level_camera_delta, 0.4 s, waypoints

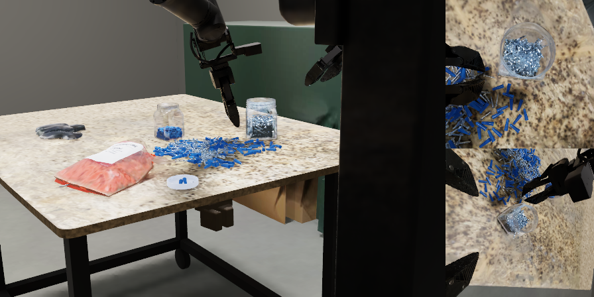R 239 230 1547, -53 76 37, 57 0 82, 95. L 29 329 1572, 25 96 7, 14 3 -99, 15. Camera 382, 0 25 97, 100 2 0

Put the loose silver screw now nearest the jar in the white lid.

R500500500 L511527502500515500501
